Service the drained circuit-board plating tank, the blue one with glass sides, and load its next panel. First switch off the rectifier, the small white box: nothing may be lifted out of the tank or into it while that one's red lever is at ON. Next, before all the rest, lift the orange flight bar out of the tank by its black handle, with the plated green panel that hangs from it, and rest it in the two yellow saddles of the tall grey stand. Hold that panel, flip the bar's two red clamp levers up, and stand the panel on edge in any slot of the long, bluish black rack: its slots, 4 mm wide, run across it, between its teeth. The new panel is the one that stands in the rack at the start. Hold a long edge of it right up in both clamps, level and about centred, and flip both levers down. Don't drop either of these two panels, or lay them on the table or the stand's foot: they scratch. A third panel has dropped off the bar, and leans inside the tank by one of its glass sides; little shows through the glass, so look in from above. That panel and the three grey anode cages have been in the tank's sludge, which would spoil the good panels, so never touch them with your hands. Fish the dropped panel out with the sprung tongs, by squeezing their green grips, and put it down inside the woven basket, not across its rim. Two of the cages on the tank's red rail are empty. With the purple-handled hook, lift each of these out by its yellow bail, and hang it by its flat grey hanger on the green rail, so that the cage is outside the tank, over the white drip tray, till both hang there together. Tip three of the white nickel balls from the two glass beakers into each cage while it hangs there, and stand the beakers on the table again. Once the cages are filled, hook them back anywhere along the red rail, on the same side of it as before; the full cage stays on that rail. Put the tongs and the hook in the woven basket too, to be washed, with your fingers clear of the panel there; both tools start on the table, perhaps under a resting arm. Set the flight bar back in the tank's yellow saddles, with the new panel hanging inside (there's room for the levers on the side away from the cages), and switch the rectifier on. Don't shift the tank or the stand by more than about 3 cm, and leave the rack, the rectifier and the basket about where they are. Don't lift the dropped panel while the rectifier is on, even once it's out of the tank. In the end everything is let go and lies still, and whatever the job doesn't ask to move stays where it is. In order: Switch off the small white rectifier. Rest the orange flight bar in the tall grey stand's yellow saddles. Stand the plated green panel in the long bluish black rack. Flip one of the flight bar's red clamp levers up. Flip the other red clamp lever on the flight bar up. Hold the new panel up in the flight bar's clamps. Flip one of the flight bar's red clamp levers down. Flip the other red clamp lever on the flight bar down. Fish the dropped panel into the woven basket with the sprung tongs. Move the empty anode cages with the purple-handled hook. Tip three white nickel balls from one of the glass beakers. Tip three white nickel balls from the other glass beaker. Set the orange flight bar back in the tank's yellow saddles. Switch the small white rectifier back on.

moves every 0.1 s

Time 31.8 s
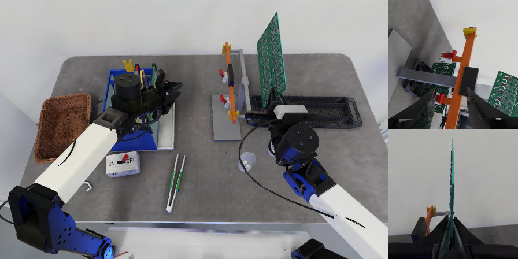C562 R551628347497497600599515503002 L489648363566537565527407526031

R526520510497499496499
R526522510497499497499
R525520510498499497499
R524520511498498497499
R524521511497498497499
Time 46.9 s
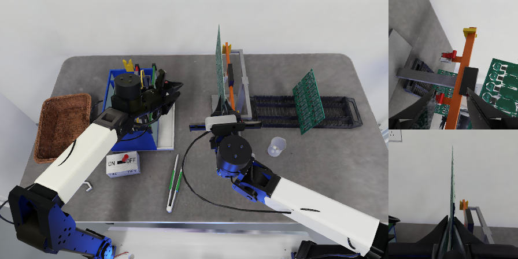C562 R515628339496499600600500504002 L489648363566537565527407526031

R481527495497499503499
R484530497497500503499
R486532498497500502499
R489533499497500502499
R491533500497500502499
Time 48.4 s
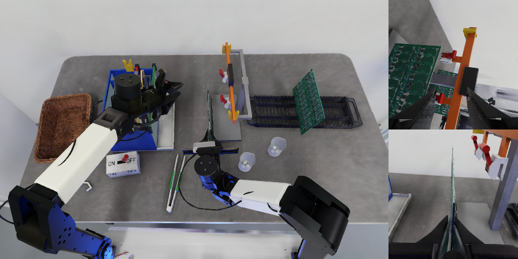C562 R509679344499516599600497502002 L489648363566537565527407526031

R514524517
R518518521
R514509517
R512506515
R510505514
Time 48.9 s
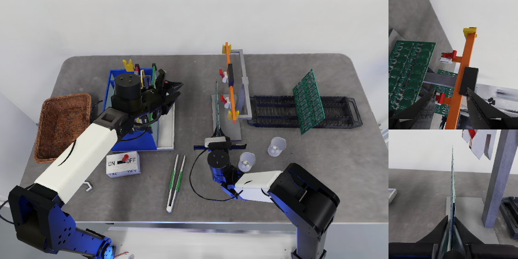C562 R519689353499516599600499501002 L489648363566537565527407526031

R512505514
R508504509
R506500507
R505497506
R505496505
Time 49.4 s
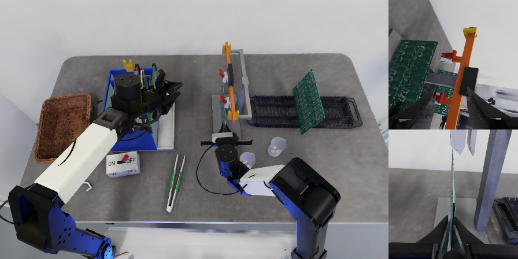C562 R524691357499517599600499501002 L489648363566537565527407526031

R504496504
R504496504
R504495504
R504495505
R501496503
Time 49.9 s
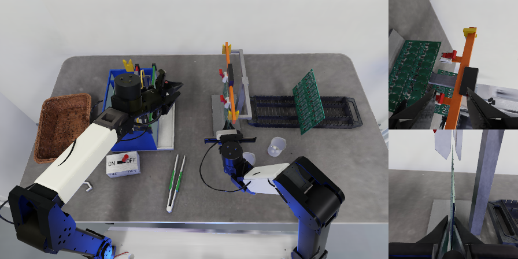C562 R526690359499516599600499501002 L489648363566537565527407526031

R499497501
R497497500
R498497500
R498497500
R498497500
R498498500
R499499500
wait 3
R499495501 L509506510
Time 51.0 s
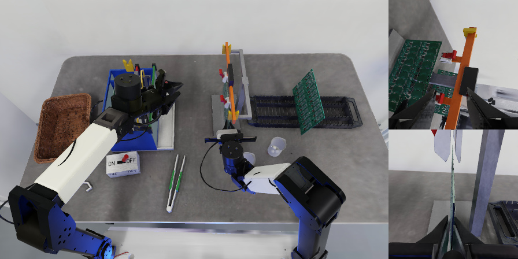C562 R527689359498516599600499502002 L489648364566537565527407526031

R499491502 L519512520
R499491502499500501499 L520512521
R500493501 L520510522501499499505
R500493501 L522508526502499499505
R501494501 L520510523
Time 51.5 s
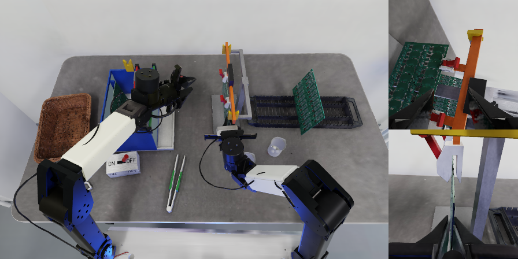C562 R526685359498516599600500502002 L498655373566537565527407526035

R501493501 L520511522
R501493501 L520510523
R501492501 L520510522
R501495501 L517510518500499500506
R501498501 L513507515500499500506
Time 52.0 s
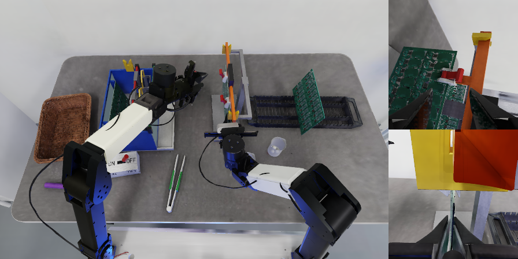C562 R526681360498516599600500502002 L508661383566537565527407526039

R501500500 L511506513
R501499500 L509506510
R501499501500501500499 L508506508
L507505507
L506505506
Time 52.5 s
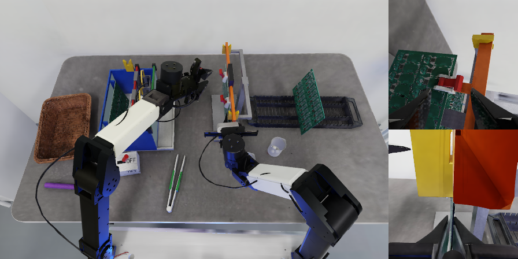C562 R526680360498516599600500502002 L512662387566537565527407525041

R501500500 L505505506
L504505504
R501498500 L502504502
R500496500 L501503501
R500496500 L501502501
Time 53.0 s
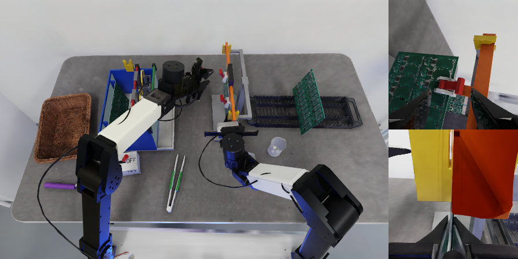C562 R526680360499517599600499501002 L513663388566537565527407525041

R500498500 L501502501
R500497500 L501502501
R500497500 L501502500
R500497500
R500497501
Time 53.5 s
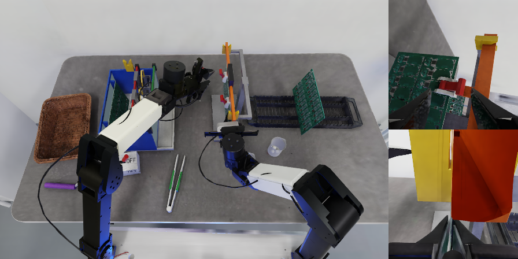C562 R526680360499517598600499501002 L513664388566537565527407526041

R500497501
R500498500
hold
hold
L509501504
L518502508
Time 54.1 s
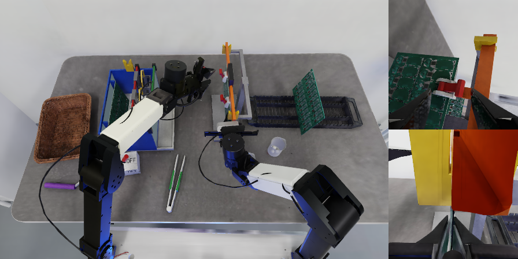C562 R526679360499517599600500501002 L514663389566537566527407526041

L523504508499500501500
L523504508
L513502506
L503502502
L498507501
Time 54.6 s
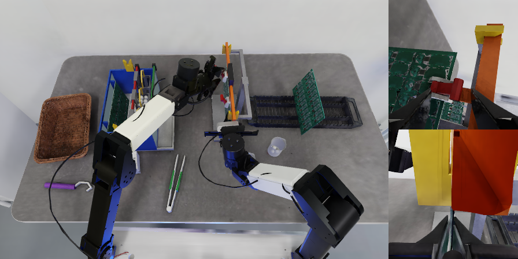C562 R526679360499517599600500501002 L523665391566538565528408526041

L497513501
L492517501
L488516501
L487520499
L487523499
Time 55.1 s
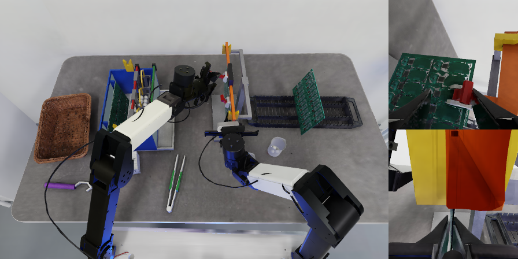C562 R526679360499517599600500501002 L519671392566537566527407526041

L491522499
L493527498
L496521498
L498514499
L498513499497500502500
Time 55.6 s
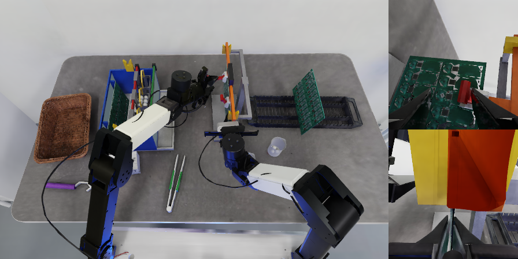C562 R526679360499517599600500501002 L517676391566535566525406524041

L497513499497500502500
L487504492497500503500
L478494486497500503500
L482481473498504503500
L491471463499507502500
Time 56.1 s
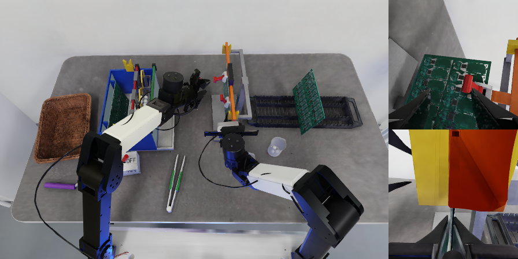C562 R526679360499517599600500501002 L510674385565541564529409529042

L501470460500509501500
L506474462500509501500
L506479464499508502500
L504486477499506501500
L512491483500504500500
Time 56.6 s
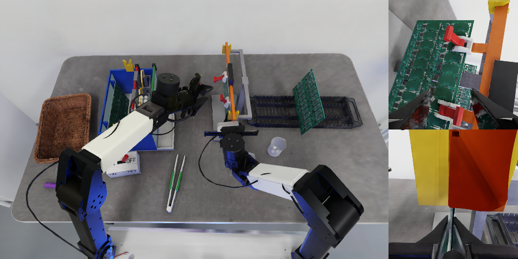C562 R526679360499517599600500501002 L512664370571543556534410527042

L520496483500503501500
L529498483
L530498488
L518497496
L506494501502499498500
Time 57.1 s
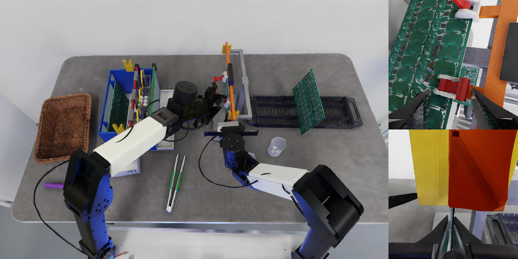C562 R526679360499517599600500501002 L523667363572546552537411527042

L499498503502499498500
L497505503502499498500
L494511502
L490511501
L488514500
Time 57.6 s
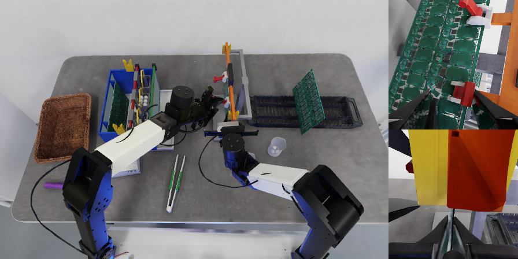C562 R526679360499517599600500501002 L520672364572544554535410527042

L488513500
L491517500
L492521500
L493518500
L495513499
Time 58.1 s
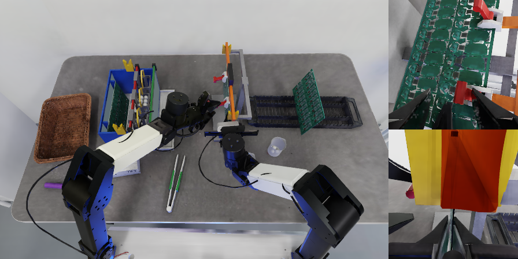C562 R526679360499517599600500501002 L518676364574540554532408524042

L496510499498499503500
L495510499498499503500
L489505495498499503500
L483500491498499503500
L481494489
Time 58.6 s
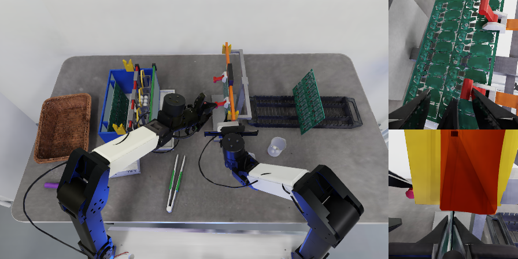C562 R526679360499517599600500501002 L514677362572543554534410526042

L482488488
L490489493
L498489498502501498500
L502492499502502498500
L503491499502502498500
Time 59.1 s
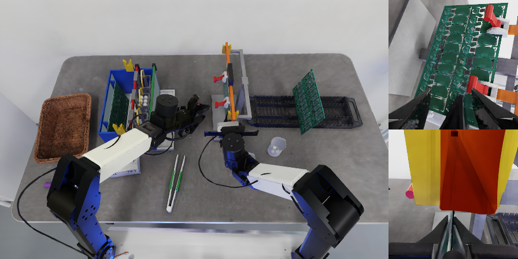C562 R526679360499517599600500501002 L509676360571545554536411528042

L503491500503501498500
L502491501503501498500
L502491501502501498500
L501493500
L501495501
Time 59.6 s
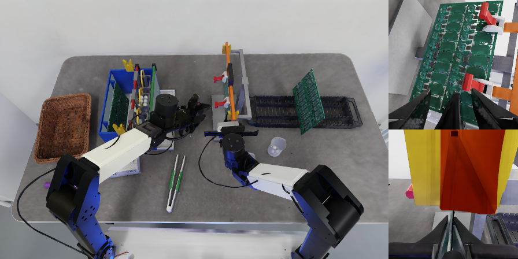C562 R526679360499517599600500501002 L510675360572544554535410527042

L500497501
hold
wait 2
R500501501501500500499
R500502501
R500503500
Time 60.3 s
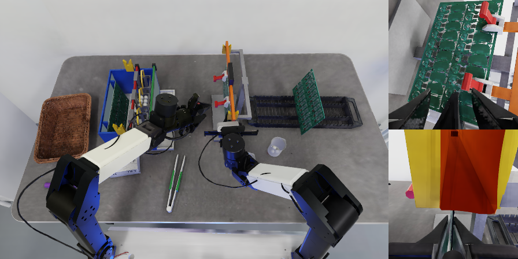C562 R526679360499515599600501501002 L510674360572543554534410526042

R501504500
R501504500500499499519
R501504500500499499519
R500507499498499498513
R499512498496499497500
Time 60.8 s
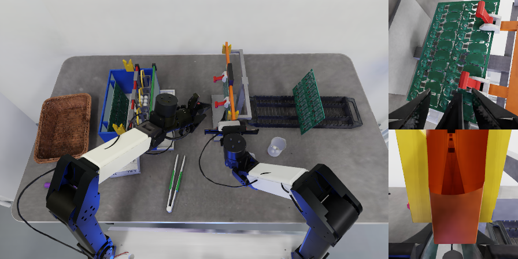C562 R526677361499512599600502501020 L510674360573543554534410526042

R500511498496499497500
R499508498498499498500
R499505499
R499502499499500500521
R499500499500500500521
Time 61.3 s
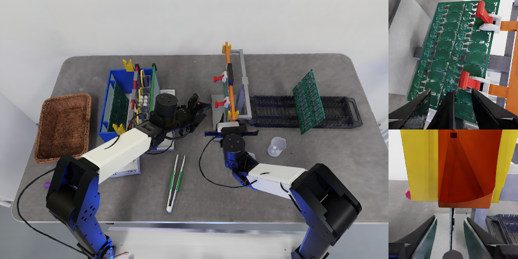C562 R526680360499515599600500501029 L510674360573543554534410526042

R500500500500500500511
hold
hold
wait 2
R501496486 L495506488504500507500
R501494471 L489513477508500514500
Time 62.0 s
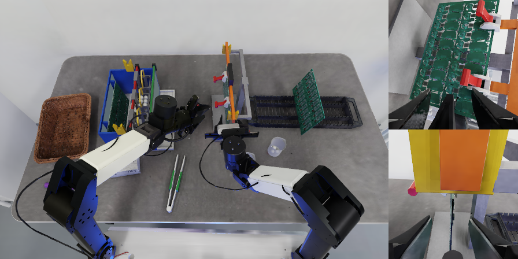C562 R526679358498515599600500502040 L509674359572543554536410525042

R501493463 L486517472509500518500
R503496462 L486519474509501519500
R504499474 L489515483506500514500
R506506475499503500520 L490514485505500513505
R510512470499504500520 L490515484505500513505
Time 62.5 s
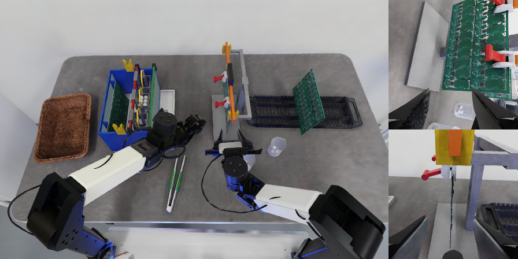C562 R527677343498515599600500502049 L504679348562551560555417513044

R511513465499505500511 L489515481506501514500
R508506478500504500500 L492512487504500510500
R510510480500505500514 L491511488504500510500
R512517475500505500514 L490513484505500511500
R514522471500506500508 L489514481506500513500
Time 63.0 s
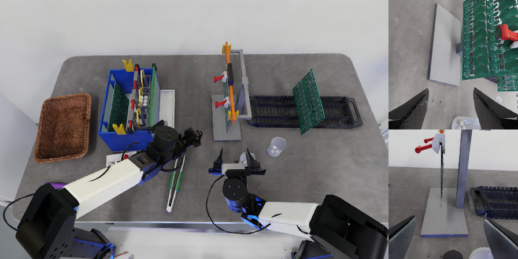C562 R531685328504516599600498496073 L500685340553555564569428505046

R510513481501505501500 L492510488504500510500
R511515484500505502505 L492509489504500510500
R514522482500505502505 L490512485505500511500
R516529478499506500500 L489514481506500513500
R512517485500505501500 L491510488504500510500
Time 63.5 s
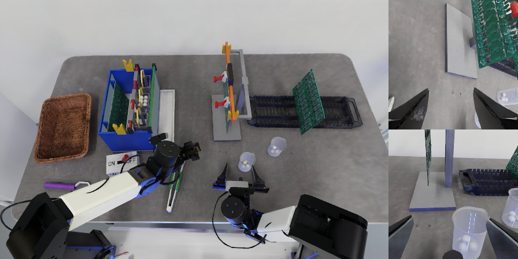C562 R536695319510517598599498490078 L496688333545557568579439499046

R512519489500505502500 L491508489504500510505
R514527490500505501500 L489511485505500511505
R516533488499505501500 L488514481506500513500
R511520492500504502500 L490510488504500510500
R506506496501503502500 L488510485506500512500
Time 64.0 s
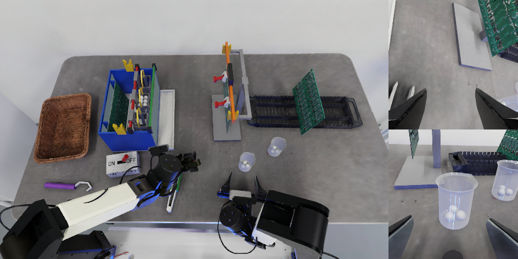C562 R540707315515519597599499485078 L492692327538558572587451494051

R503499499 L485515477508500516500
R503499499 L482519472509501520500
R503500499 L481517474510500520500
R503500499 L486509485507500513500
R502500499 L487508487506500512500
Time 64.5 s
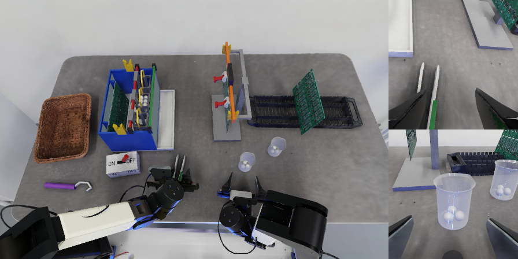C562 R541707315516518597599500483078 L487698316527556579596474486051

L487509485507500512500
L486511483507500513500
L490507491504499508500
L491505493504499507500
L491506491504500507500
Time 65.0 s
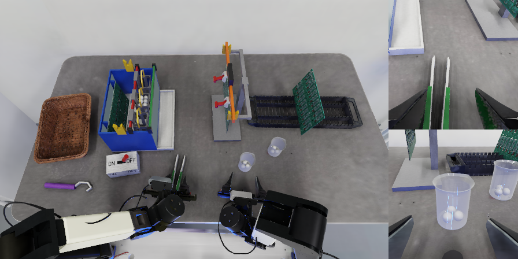C562 R541707314517518597599500483078 L483701311521552583598487484051

L490507491503500507500
L492505493503499506500
L492505493503499506500
L491505493503499506500
L491505494502499506500
